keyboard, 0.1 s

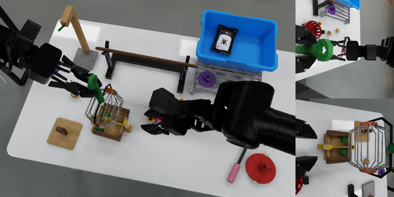R -4 715 228, -62 76 18, 28 0 96, 36. L -138 558 267, 83 51 -24, -28 0 -96, 20. Camera 896, 0 92 39, 100 0 0

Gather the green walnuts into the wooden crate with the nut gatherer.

R> x1 L> x13
